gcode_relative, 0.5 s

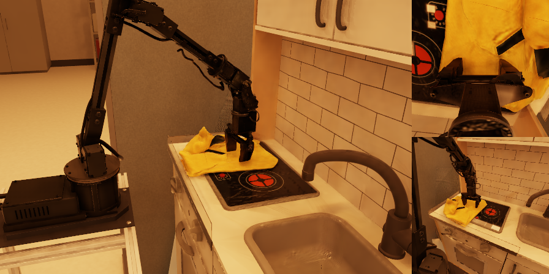R 313 65 20, 0 0 -100, -16 99 0, 56. Camera 33 -616 356, 27 89 -38, 96 -29 0

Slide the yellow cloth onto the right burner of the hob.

G91 G1 X10.8 Y-54.5 Z-0.5 A0.0 B0.1 C0.3 S56.0
